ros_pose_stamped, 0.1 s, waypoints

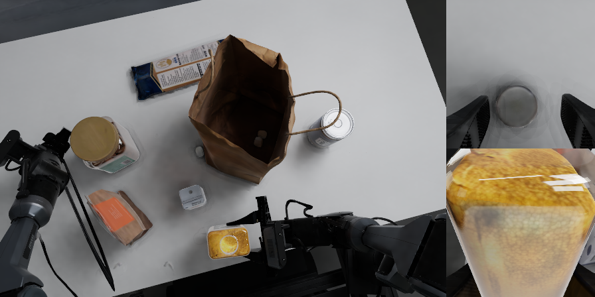R 120 -1 86, 13 91 -39, 99 -14 0, 52. L 421 387 42, 45 37 -81, 66 -75 3, 59. Camera 204 15 791, 16 -6 -99, -25 -97 2
right_pose: {position: {x: 0.1195, y: -0.0014, z: 0.0863}, orientation: {x: -0.629, y: -0.546, z: -0.416, w: 0.365}}
right_gripper: {position: 0.0524}
left_pose: {position: {x: 0.4205, y: 0.3873, z: 0.0422}, orientation: {x: -0.888, y: -0.342, z: -0.293, w: 0.097}}
left_gripper: {position: 0.0592}

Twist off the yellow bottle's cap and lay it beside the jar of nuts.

right_pose: {position: {x: 0.1194, y: 0.0010, z: 0.0933}, orientation: {x: -0.618, y: -0.543, z: -0.426, w: 0.377}}
right_gripper: {position: 0.0397}
left_pose: {position: {x: 0.4247, y: 0.3683, z: 0.1129}, orientation: {x: -0.852, y: -0.419, z: -0.305, w: 0.077}}
left_gripper: {position: 0.0595}
